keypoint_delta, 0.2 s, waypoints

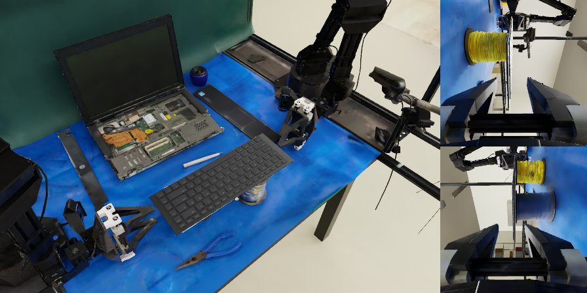R 163 655 636, -74 -1 -68, 0 100 -1, 36. L -150 655 401, 81 0 59, -1 -100 1, 36. Camera 747, 0 73 68, 100 0 0

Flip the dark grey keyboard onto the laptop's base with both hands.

R489500490499501500499501502 L512500509501506500500497499
